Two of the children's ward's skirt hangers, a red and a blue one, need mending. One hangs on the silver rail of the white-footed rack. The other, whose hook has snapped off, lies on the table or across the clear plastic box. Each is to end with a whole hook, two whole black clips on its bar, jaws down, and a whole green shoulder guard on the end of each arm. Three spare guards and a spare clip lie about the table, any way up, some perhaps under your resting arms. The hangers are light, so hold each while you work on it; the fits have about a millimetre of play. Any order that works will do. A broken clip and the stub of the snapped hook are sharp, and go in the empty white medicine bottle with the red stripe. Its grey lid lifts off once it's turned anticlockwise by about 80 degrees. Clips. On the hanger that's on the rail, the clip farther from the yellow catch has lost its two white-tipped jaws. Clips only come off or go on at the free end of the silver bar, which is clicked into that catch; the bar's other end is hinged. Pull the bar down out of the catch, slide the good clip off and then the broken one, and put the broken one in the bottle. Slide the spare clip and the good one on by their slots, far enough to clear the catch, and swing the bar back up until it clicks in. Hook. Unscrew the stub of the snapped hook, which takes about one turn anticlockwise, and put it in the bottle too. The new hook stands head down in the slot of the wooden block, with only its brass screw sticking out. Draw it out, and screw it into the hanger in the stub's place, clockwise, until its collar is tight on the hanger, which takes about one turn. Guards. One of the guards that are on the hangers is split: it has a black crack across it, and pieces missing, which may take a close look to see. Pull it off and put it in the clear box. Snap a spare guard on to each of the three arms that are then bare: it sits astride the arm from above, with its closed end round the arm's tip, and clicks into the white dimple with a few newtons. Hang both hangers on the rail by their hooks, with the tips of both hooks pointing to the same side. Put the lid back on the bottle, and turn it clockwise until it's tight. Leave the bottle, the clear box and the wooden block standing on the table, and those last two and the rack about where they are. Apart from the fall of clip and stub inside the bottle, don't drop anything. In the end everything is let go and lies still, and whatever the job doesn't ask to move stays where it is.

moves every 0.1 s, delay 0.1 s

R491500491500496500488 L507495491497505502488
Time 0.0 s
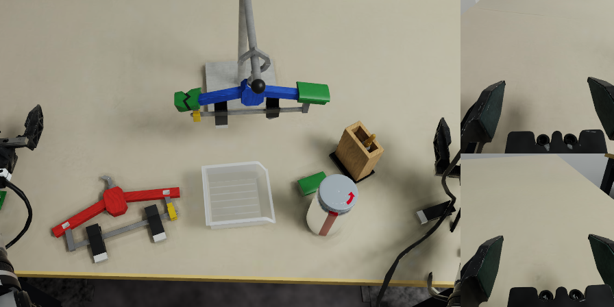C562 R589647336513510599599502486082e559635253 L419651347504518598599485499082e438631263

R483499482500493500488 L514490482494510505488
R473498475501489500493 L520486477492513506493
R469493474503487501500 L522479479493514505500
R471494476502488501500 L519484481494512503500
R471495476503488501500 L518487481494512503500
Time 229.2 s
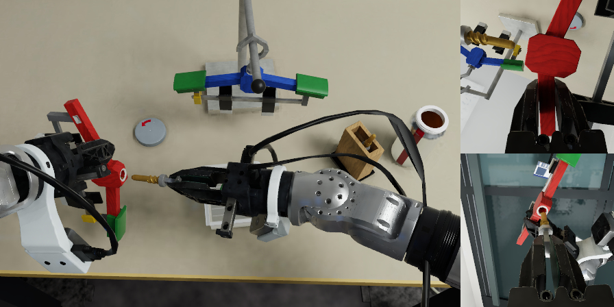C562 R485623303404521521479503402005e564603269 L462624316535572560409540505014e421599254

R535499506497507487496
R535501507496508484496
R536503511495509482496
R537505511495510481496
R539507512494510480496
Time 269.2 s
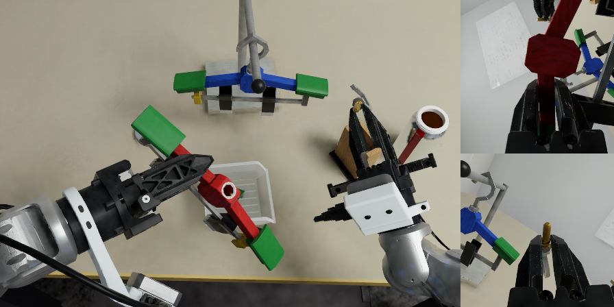C562 R536611319473464589583445504009e574601257 L494602301583522552465593516014e420604252

R486500488519500486492 L493498501489503498490
R486500487519500486492 L492499502489504498490
R485501487519499486492e497514502 L492498502490504497490
R486501487518499486492e498515501 L491499502489504496490
R485499487519499486492 L492500501489504496490
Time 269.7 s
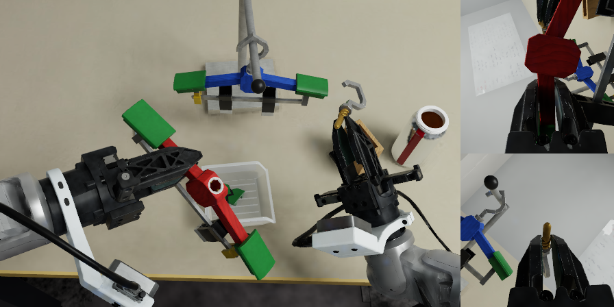C562 R530611315464448577571431486009e573605259 L491601301586527544469595503014e420604252

R484497487520500486492 L492500501489505495490
R484500487519500487492 L492500501490505495490
R485502487519500487492 L491500501490505495490
R486503487519499486492 L491501501491505495490
R485504487518499486492e498513499 L492501500491505494490
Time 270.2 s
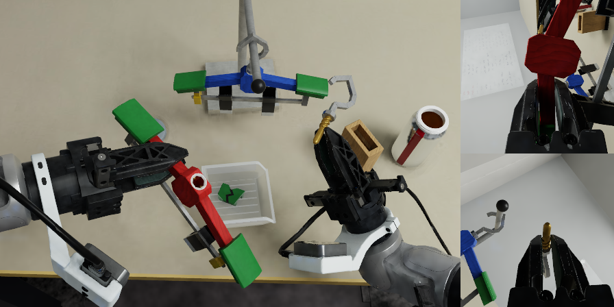C562 R524610310453435559557426465009e571609261 L488602301590527534474596492014e421605254

R485504486518499486492e498513498 L492501500491505493490
R484501487519499487492 L493503500491505493490
R483499487520499486492 L493503500491505493490
R484501487519499486492 L493504500492505492490
R484501487520500487492 L494504500492505492490
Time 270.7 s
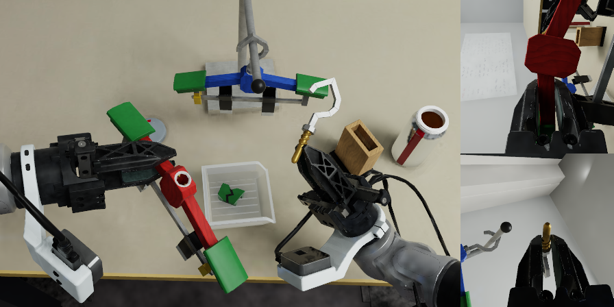C562 R518610305439432541543428445009e570613261 L486603301594522524482597481014e422608255

R483502487519499487492e497507501 L496506500493505491490
R483503487519499487492e497507500 L498508499493505491490
R484501488519499486492 L501512499493505491490
R483501488519499487492 L503514499494505491490
R483501488519499487494 L507519498495505491490
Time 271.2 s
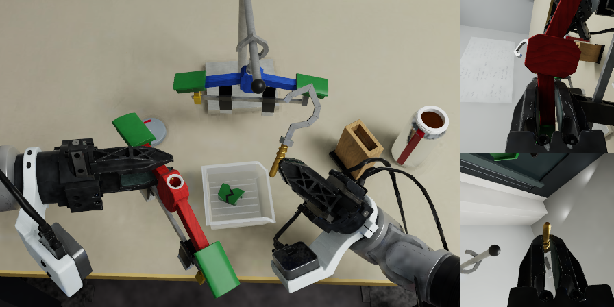C562 R512610301426436521531440426006e569613262 L486608301598512515492596472014e424614257

R483502488519499487494 L510522498495504491490
R483503489519499486494 L513525498496503492490
R483503489519499487494 L514525498497503492490
R483503489519499487494 L514526498498503492490e516527502
R484503490518499487494 L514526497498503493490
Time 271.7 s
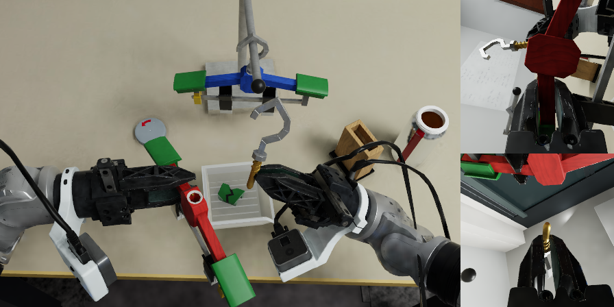C562 R506610298415448504521459411006e568611264 L492619300600500510504594465014e429623258

R489504492512500491494 L508516498499502496490
R490504493511500492494e500501500 L506513498500501497490
R490504493510499493494 L507512498499501496490
R490503492511499493494 L509513497499502495490
R492503494507499495494 L505509498500502497490
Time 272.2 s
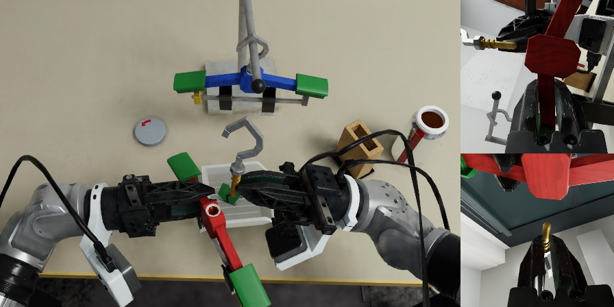C562 R502611295409460495517473405006e567610265 L497626299599493508509592463014e434630259

R494504495506499496494 L504507497500502498490
R495506494505499497494 L503506497
R496509494504499497494 L504506497499502497490
R496510495504499497494 L504506497499502497490
R496511495503499497494 L504506497499501497490
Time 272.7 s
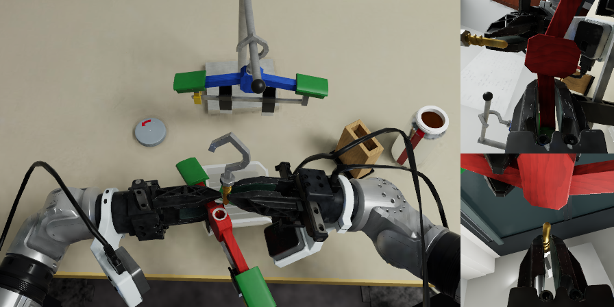C562 R500612294407465492516480403006e567610266 L498628300599490507512592462014e437633260

R496511495503499498494 L504506496
R497508496 L503504496
R498506497 L502501497
R498504498 L501500497
R498504497 L501499497
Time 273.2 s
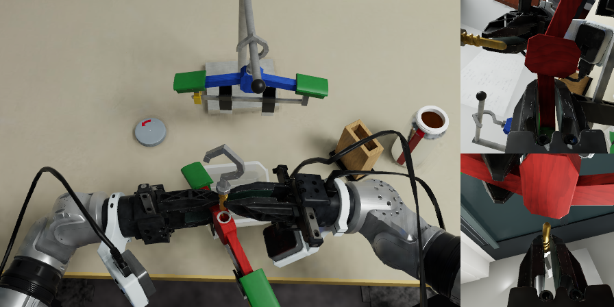C562 R500614293406467491516482403006e566611266 L499630299599490508512591462014e438634259

R498503498 L500499497
R499503498 L501499497
R499502498 L501499497
R500502498
hold
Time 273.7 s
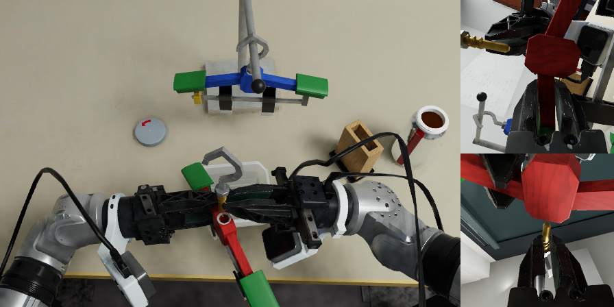C562 R499615293406467491516482403006e566611266 L499630299599489507513592462014e438634259

hold
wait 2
R501503499501500497494
R502506498502500495494
R502509498502500495494
R501509499501500496494
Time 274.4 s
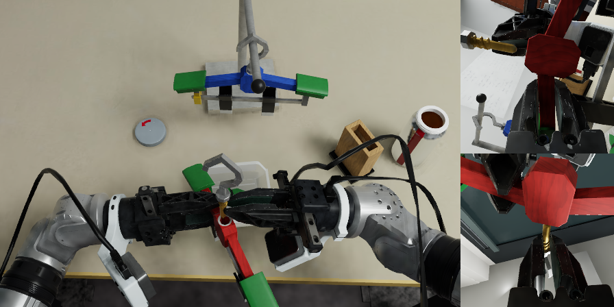C562 R500617292405470490516482403006e567611266 L500630299599489507513591462014e438634259

R501508499
R501509500
R501507500
R501507500
R501508500
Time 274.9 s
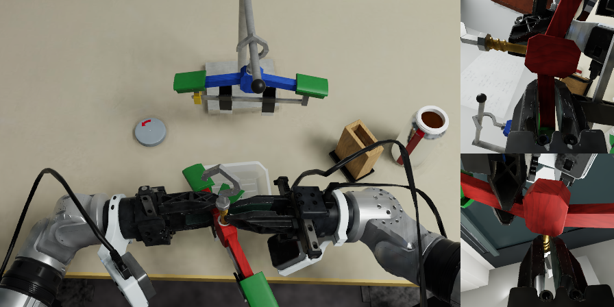C562 R500620291405472490516482403006e566612265 L500630298599489506513591462014e438634259

R501507500
R501505500
R500504500
R500504500
R500504500
R500504500
R500504500
R500503500
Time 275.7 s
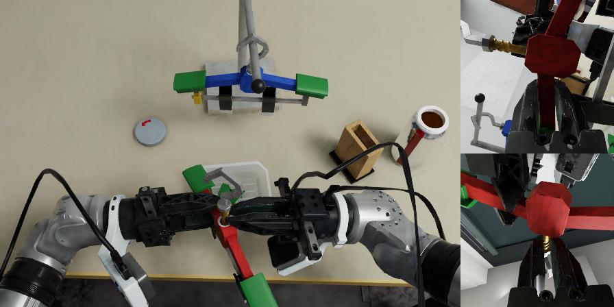C562 R500621291405472490515484403006e566613265 L499631298599490506512591461014e438634259

R500502500 L500498500
R500502499 L500498500
hold
L500498500
L500498500
L500498500
R500501500500499500518 L500498500
R500501500500499500518 L500498500
R500500500500499500514
R500499498 L499499503
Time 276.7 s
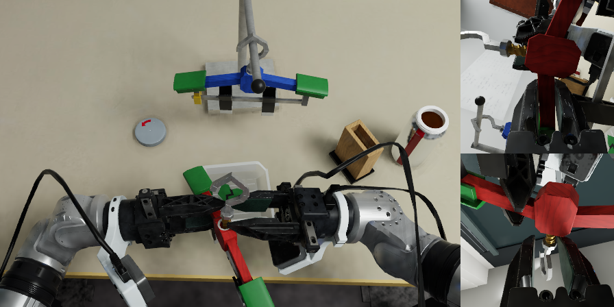C562 R500621292404472490515484402022e566613265 L500630297599490505511592462014e438634259

R500499498 L499499503
L499499503
L499499503
L499499503
hold
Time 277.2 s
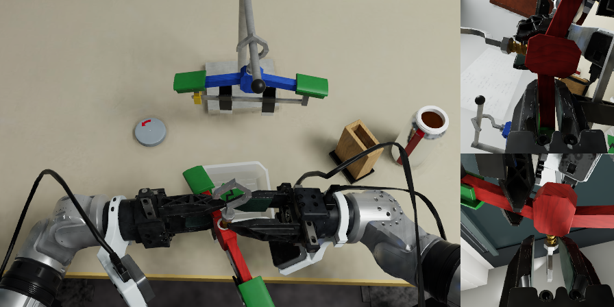C562 R500621292404472490515484402022e566613265 L499630298599490506512592462014e438634259

hold
L501501498
L501501498
L501501498
L501501498
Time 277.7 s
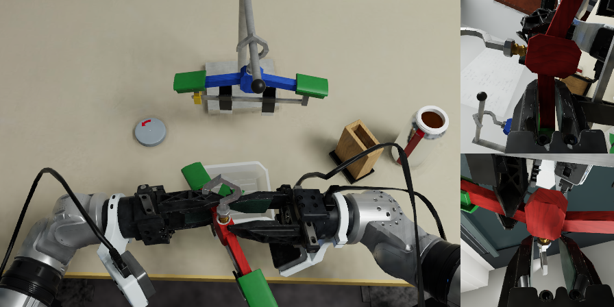C562 R500622291404473489516483403023e566613265 L499630299599489507513591461014e438634259

L500501498
L500501498
hold
hold
hold
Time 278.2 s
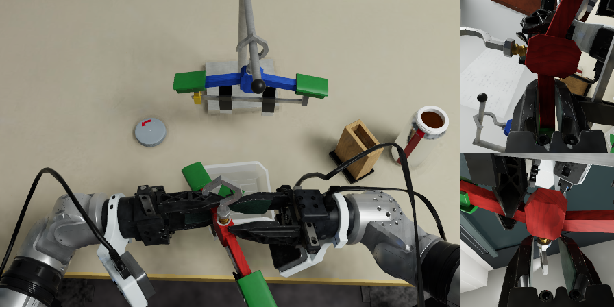C562 R500621291405472489516483403023e566613265 L499630299599489507513591462014e437633260

hold
R509503502 L493503501501501507490
R519506503 L485505502502502515490
R525507506501502497500 L479507503502502520490
R525505510504504494500 L478513502501502522490
R513501509506504489500 L478514501501502522490
R501498508508504485500 L477513502502501522490
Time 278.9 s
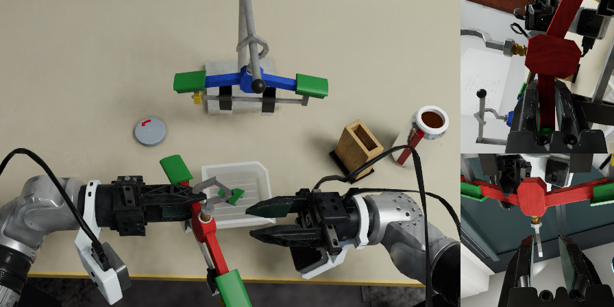C562 R507624292403478488516482403023e568611264 L491631300599513504489594467014e432625261

R492498506509504482513 L476514502502501523490
R490499504508504483513 L475514503501501523490
R490499504508504483507 L474514504501501523490
R490499505508504483500 L473514504501500523490
R490498505508503483500 L473514504501500523490
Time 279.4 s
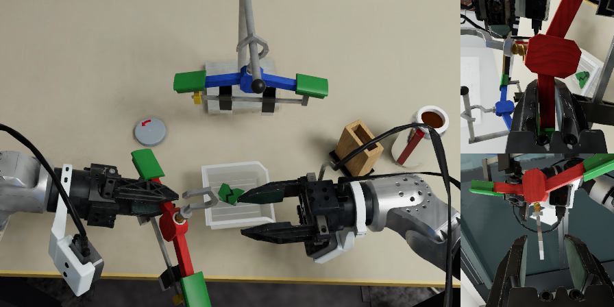C562 R503623293401506490509490401036e569602264 L481634302590543503460587472014e429617263

R490498506508503483500 L472513504501500523490
R491498506508504483500 L472513504502500523490
R491498506508504483500 L471513504502500523490
R491499506508504483500 L471514504502500523490
R491499507508504485500 L471514504501499522490
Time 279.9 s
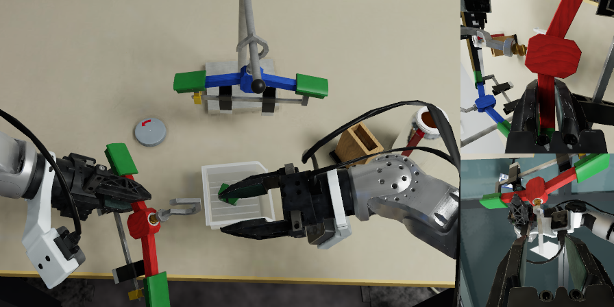C562 R498623294406533494506498400036e568595265 L472636303574567503435573478014e428611264

R494499507506504489500 L476512503500498518490
R493499506504503494500 L479510502500498514490
R492499506503502497500 L482509502500498512490
R491499505503502499500 L483508502500498511490e499488500
R492498506504502499500 L484508503500498511490e499487500
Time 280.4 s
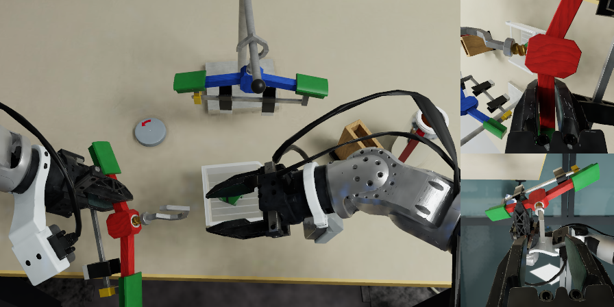C562 R494624294410544497504501400036e566591267 L466638304562578504424562480014e428607265

R493497506504502500500e493491504 L484509502500498510490
R492497506504501500500e492491505 L485511501499498509490
R494497506 L485508502500498509490
R496497505 L487505502500498507490
R498494506502502502500 L488505502499497506490
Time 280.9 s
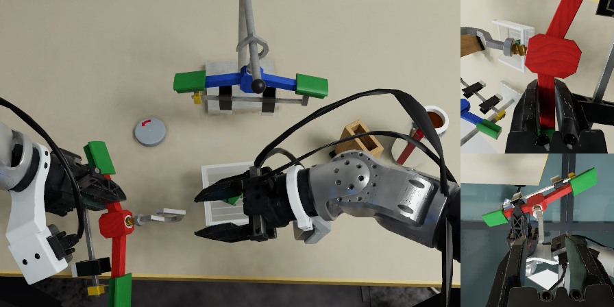C562 R492626293412547497505503400036e564589269 L464639304556583504419556482014e428605265

R499493507502502502500 L489505502499497504490
R499492506502502502500 L490504502499497504490
R499492506502502502500 L491503502500498503490
R499493506502502502500 L492503501500498503490
R500494506502502502500 L493503501500498503490
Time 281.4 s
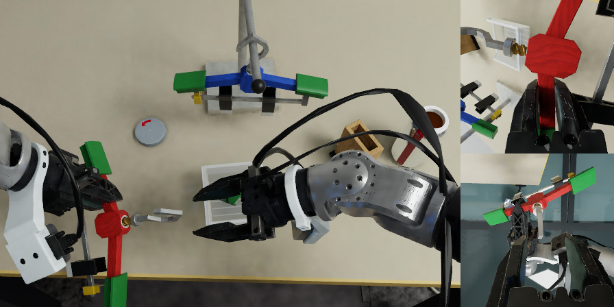C562 R491625294411546498504503400036e563589269 L462639304554584505418554481014e428604265

R500495504 L495503501
R500496503 L498502500
R500498501
hold
hold
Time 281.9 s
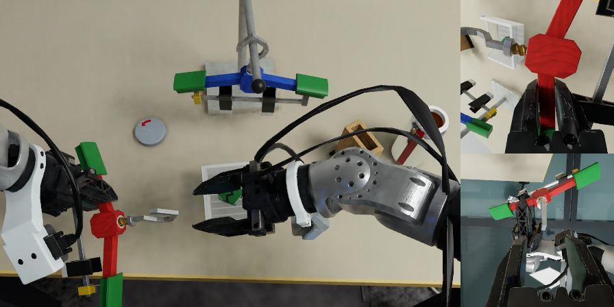C562 R491624295411545500502504400036e563589269 L461640304552585505417552480014e428604265

hold
R493503500
R486507500499500502500
R480510500499500503500
R480511501498501504500
R486508501
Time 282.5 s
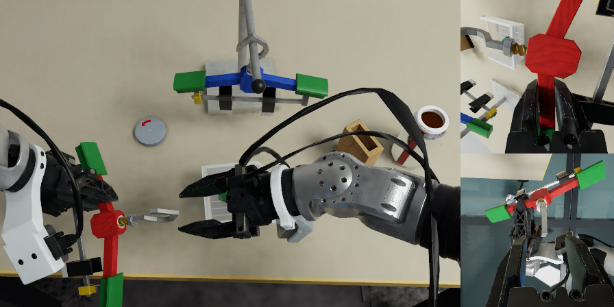C562 R485627295410543499503504400036e560591272 L461640304552585505417552480014e428604265

R489506501
R490506501
R489507500
R493506501e492498505
R494505500e492497504
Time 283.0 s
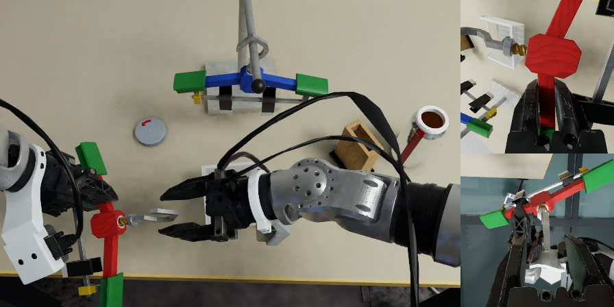C562 R481629295409541499502504400036e557593275 L461640304552585505417552480014e428604265

R494506500
R493507500
R495505500
R498504500500501500464
R500503500500501500464
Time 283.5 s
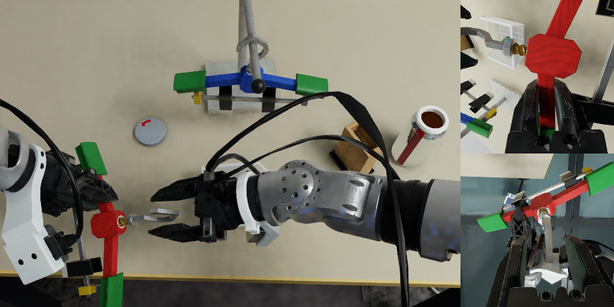C562 R478630295409541500502504400022e554592276 L461640304552585505417552480014e428604265

R499503498499500500478
R500504498
R500504499
R500503499
R499503499500500497496
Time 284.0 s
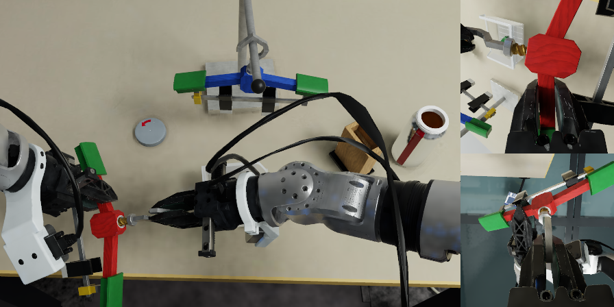C562 R478630295409540500501504400005e554592276 L461640304552585505417552479014e427604265

R498503499500500495496
R498503499500500496496
R500503500 L501498501
R500502500e497495501 L502498501
R500502500e497495501 L502498501
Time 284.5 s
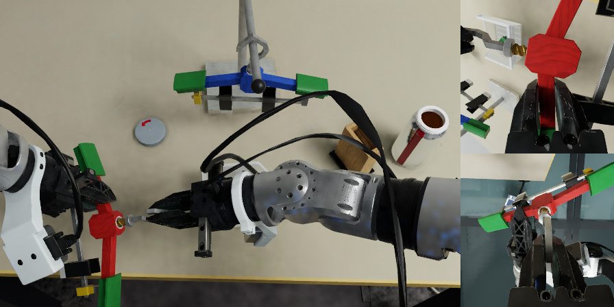C562 R477630295410543500501504400005e553592276 L460640304551586505416551479014e427604265

R501502500 L502498500
R501502500 L502498500
R501502500 L502498500
R501502500 L502498500
L502498500
L501498500
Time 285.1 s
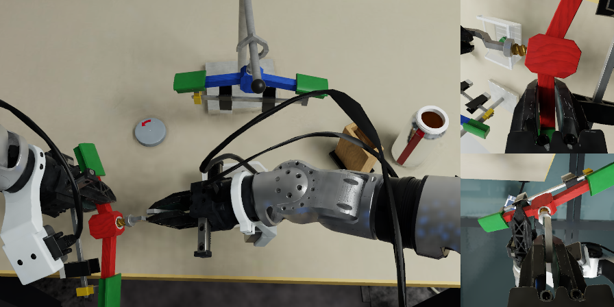C562 R477630295410543500502504400005e553591277 L460640304551586505416551479014e427604265

L501498501
L501499501
L501499501
R500502500500500499496
R501504500499499498496
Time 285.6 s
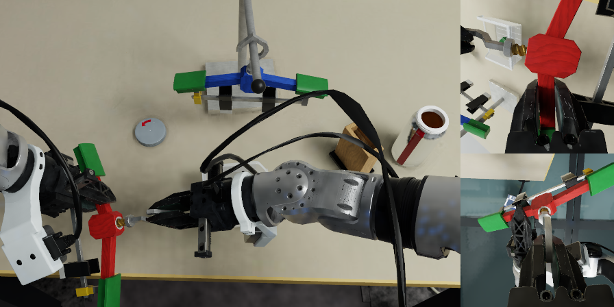C562 R477630295410543500502504400005e553591277 L460640304551586505416551479014e428604265

R501504500479509499496
R501504501459520500496 L501499500
R501503500444528500496
R500503499441529500496 L502499500
R500503499440529500496 Le500493500
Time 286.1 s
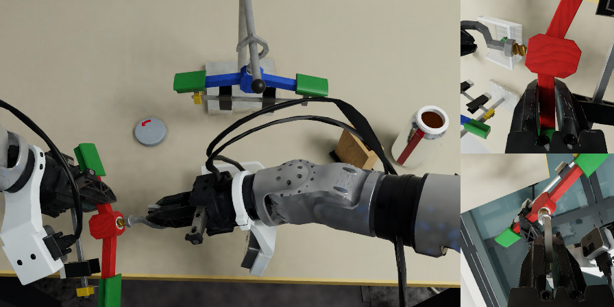C562 R477629295409542501477452415005e553591277 L461640304551586505417551480014e427604265

R500502500440529500496 Le500493500
R500502499440530500496
R500503499440530500496e503511501 L501501499
R499502500440530501496e505513500
R499500500440530501496
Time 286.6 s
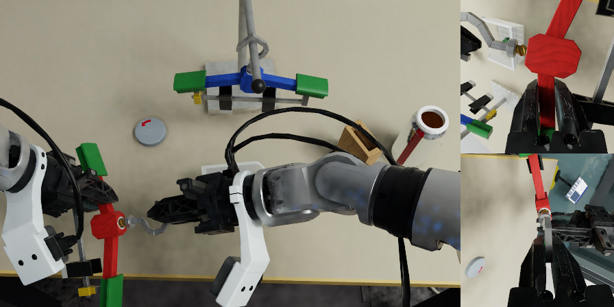C562 R477629296410543503457410498005e553592277 L461640304551586505416551480014e427603265

R499500500441530501496
R499500501440531501496 L501499500
R499502500439531501496
R500502500439531501496 L502501499
R500502500439531501496e503507499 L502500499
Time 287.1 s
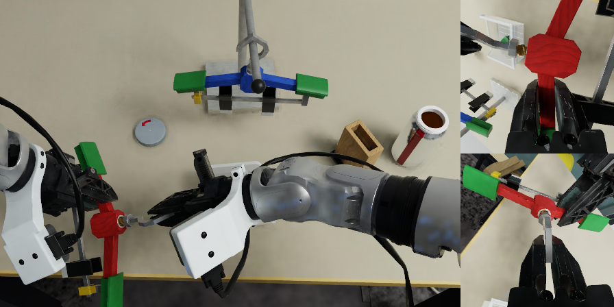C562 R477629298411545503476448582005e554594277 L461640304551586506417551479014e427602264

R500501501440531501496e502507500 L502500499
R500500500460520500540
R500500500481510499540 L502500499
R499498500495502500540 L495505499499500504490
R499498501499501500528 L491508498498499505490
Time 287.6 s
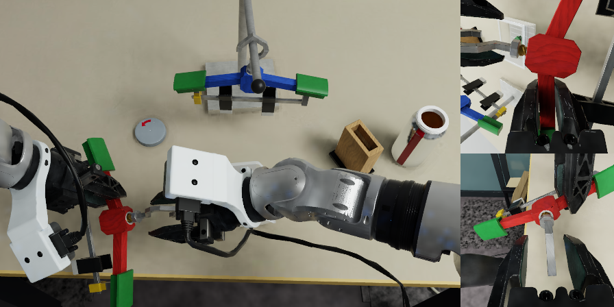C562 R477630298411546502501496600047e554596276 L464638304555583506419555481014e428602265

R500498501499501500514 L493506499498499503490
R501498502500501499505 L495505499
R501498501 L497503499
hold
R500498501
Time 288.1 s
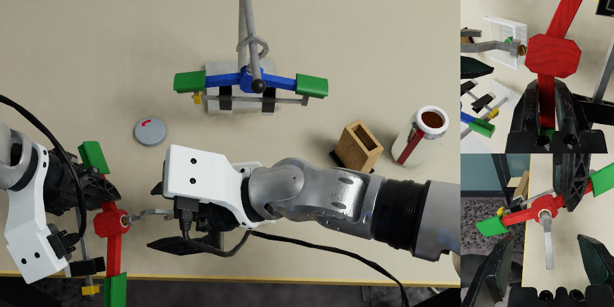C562 R477630298412547502501497600061e554596277 L462639304552585505417552479014e428602265

R500499501520490500500
R500499501540480499500
R500500500556472499500
R501502498559470498500
R501502499560470498500
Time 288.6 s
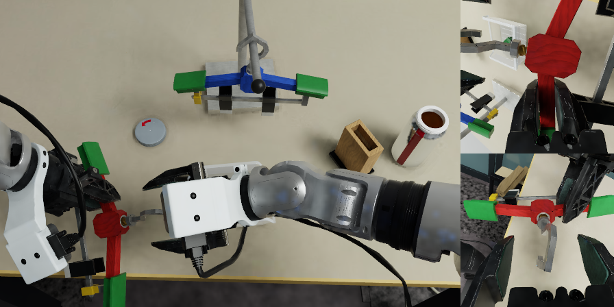C562 R476628298411545503477447582061e554596276 L462639304552585505417552479014e427602265

R502504498560470497500
R501505498559470497500e500507501
R501504497559469497500e499507501
R500502498559469497500
R500502499560470497500
